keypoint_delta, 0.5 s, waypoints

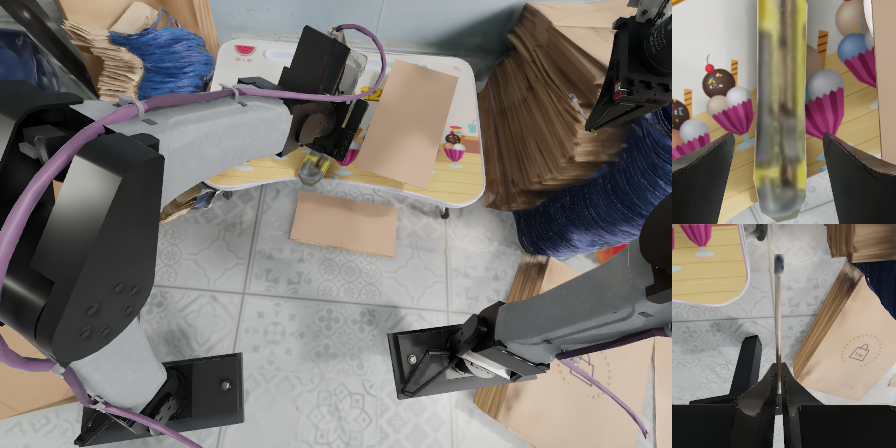R 376 360 281, 3 98 20, 99 0 -13, 3. L 10 521 345, 29 77 56, 89 0 -46, 67. Camera 571, 5 95 32, 100 -5 0

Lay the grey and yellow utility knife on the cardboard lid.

R500500500504500500495500501 L509526517503505492495506496
